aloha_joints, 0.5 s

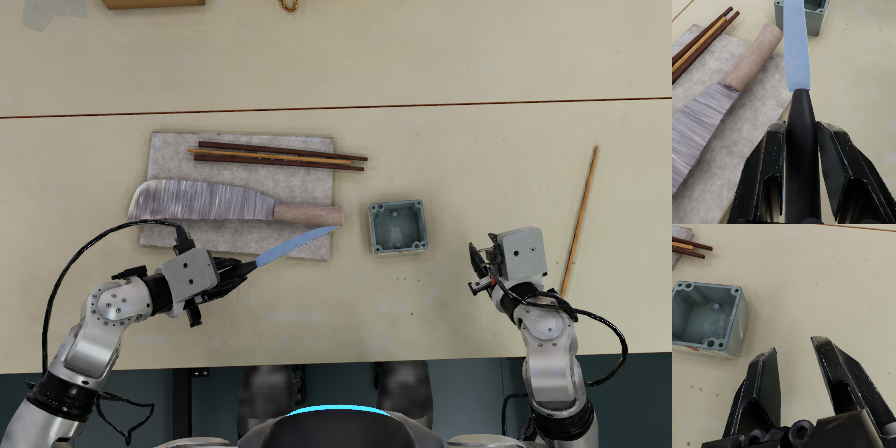R joints -1 -41 -21 -51 26 78 26, 255 -202 89, 73 23 -65, 42 -89 17, 25. L joints 7 77 4 -27 -46 20 -49, 219 137 94, 29 -76 -58, -93 -36 1, 20. Camera 148 4 850, 18 0 -98, -1 -100 0
[0.120, 1.346, 0.073, -0.465, -0.805, 0.346, -0.853, 0.25, -0.011, -0.720, -0.372, -0.891, 0.451, 1.363, 0.461, 0.31]

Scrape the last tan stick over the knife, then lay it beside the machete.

[0.120, 1.346, 0.073, -0.465, -0.804, 0.346, -0.853, 0.00, 0.369, -0.293, -0.830, -0.800, 0.499, 1.086, 0.336, 0.33]
